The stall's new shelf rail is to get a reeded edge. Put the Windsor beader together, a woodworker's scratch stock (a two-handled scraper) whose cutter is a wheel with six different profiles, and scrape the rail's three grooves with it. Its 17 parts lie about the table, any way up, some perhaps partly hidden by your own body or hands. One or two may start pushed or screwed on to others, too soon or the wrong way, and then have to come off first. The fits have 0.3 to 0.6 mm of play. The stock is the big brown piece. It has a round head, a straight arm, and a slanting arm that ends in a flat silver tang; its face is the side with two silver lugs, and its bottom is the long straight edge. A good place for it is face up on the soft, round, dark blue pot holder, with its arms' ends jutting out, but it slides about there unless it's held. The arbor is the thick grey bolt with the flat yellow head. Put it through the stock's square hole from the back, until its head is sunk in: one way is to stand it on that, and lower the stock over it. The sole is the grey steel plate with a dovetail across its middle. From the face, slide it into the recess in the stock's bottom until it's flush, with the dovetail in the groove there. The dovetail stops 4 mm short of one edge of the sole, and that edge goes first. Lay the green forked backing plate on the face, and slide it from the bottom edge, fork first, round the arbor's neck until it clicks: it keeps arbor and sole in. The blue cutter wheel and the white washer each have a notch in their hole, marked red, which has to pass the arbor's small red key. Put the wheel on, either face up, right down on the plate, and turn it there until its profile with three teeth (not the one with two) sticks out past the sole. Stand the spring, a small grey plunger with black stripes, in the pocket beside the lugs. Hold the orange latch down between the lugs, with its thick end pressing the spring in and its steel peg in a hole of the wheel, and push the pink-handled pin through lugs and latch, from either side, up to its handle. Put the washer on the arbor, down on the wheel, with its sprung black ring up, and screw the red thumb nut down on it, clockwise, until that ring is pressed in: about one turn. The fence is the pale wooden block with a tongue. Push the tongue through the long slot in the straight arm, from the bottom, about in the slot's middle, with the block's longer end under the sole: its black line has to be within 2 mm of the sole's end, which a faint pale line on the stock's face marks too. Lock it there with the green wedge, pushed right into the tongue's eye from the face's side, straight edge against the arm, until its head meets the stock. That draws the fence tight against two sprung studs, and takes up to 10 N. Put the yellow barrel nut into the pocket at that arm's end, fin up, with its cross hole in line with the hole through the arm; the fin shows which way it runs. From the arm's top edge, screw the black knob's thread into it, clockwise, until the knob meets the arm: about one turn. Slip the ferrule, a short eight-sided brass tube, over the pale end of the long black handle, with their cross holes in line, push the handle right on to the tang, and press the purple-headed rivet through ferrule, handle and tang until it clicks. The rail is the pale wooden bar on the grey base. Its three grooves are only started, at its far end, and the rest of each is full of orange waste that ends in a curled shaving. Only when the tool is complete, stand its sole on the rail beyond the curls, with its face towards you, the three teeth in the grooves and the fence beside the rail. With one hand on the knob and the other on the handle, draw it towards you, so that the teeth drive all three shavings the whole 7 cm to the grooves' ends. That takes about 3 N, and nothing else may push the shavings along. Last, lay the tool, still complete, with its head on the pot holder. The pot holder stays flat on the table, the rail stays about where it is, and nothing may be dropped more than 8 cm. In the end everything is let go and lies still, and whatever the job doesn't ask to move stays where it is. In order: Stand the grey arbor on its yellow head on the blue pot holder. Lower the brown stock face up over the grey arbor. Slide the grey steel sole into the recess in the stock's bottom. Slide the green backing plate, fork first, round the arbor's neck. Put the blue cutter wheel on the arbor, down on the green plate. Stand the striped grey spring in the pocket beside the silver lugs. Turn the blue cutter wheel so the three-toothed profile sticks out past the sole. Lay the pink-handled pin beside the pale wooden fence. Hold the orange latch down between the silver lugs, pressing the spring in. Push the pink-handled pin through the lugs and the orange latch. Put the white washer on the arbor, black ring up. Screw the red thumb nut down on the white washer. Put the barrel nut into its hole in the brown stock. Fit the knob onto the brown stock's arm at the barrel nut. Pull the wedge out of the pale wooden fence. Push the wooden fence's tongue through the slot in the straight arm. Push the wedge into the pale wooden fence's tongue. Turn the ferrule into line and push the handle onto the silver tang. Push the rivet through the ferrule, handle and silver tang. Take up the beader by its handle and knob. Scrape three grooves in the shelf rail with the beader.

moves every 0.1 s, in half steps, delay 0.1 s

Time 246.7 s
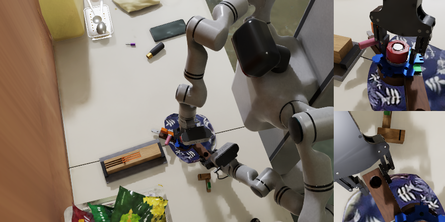C563 R518834395501600500402500479045e526704419 L538842381455571554577501563038e603753303

L500502496
hold
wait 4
R502478502 L509486487
R500456502 L518470477
R500452498490498499500 L524458468500498496500
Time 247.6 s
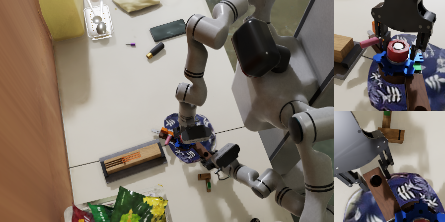C563 R518830395501600500402500480045e524701422 L539840379455571554578501563038e603750301

R502458502482498495500 L523456462497498492500
R505476508473502494500 L503468464491494483487
R503488508465502493500 L484482469484488473487
R505494514465502493500 L474482478482488473491
R501494514463504493500 L477482482482490473500
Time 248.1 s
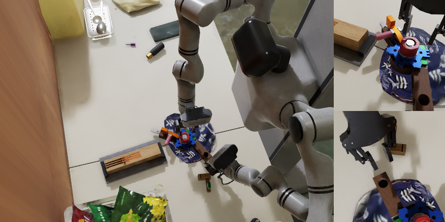C563 R520824397506597476402501478045e515696438 L539832370465583543571494570026e597743297

R503494514463502493500 L468480480482490473500
R503494516465504493500 L460480481482488473500
R505494514465504493500 L448480480482488473500
R503496516467504492500 L440480476480488475500
R501500516475506494500 L434478479482488479500e392486536
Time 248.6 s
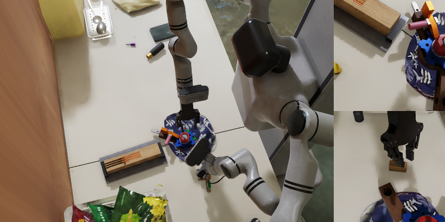C563 R522822399512583446403499477045e505707467 L529828362483596524558490581025e573742299

R499504516486504495500 L434480481484490479500e407488543
R501502508492502497500 L453488487489494483500
R498502506 L451486490489494487500
Re505508514 L445488484487492485500
Re503506510 L435486485485492487500
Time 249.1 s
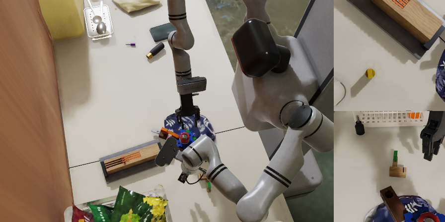C563 R522822402513579440402501481045e507716484 L514825355497599510549493587025e552738309

L443486488487492487500
L449488490489494489500
L457490491491494491500
L468492496493496492500
L476494498493496492500
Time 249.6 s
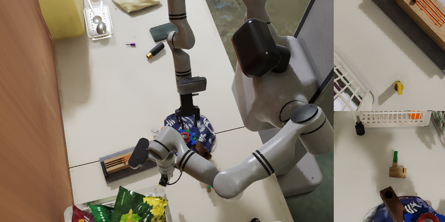C563 R522822402513579440402500480045e507717485 L501822351507600500542497591025e539733321

L482496499496498494500
L486498501496498496500
L488500499
L488500499498500496500
L488498499496498496500
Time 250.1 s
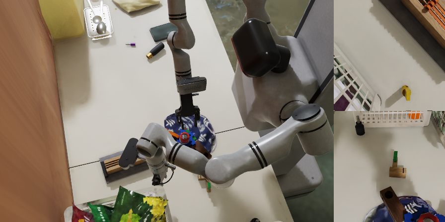C563 R522822402513579440402500480045e507717485 L497822349510599496539499592025e535731329

L488498501496498496500
L492500501
hold
hold
hold
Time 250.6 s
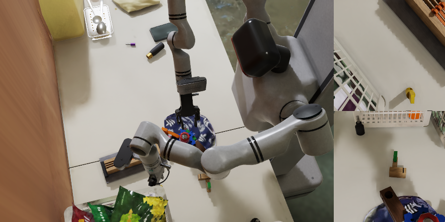C563 R522822402513579440402500480045e507717485 L495821349512599495538501592025e533731334

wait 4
Re505508512 L498524500
Re505508512 L498548502
L500556502
L502550502
L500534500
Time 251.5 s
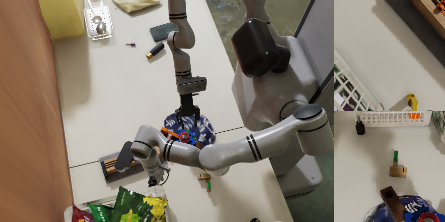C563 R522822402513579440402500479045e507718486 L495831349512599495539500592025e533735337

L502528500
L500524498
L502520498
L502518498
L502516498
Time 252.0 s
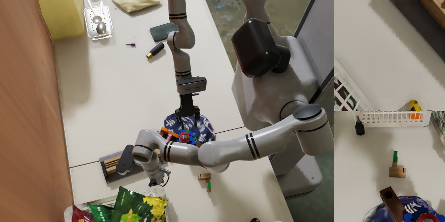C563 R522822402513579440402500480045e507718486 L495836349512599495539500592025e533738340

L502516498
L502516498
L502514498
L500512498
L500508498
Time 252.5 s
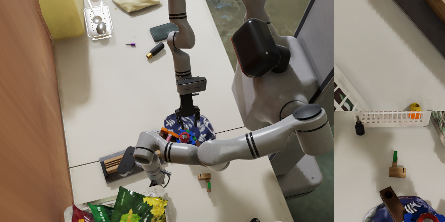C563 R522822402513579440402500480045e507718487 L496840349512599495538500592025e534740342

hold
hold
hold
Re505512514 L498500498500500500474
Re505512514 L498500498500500500474
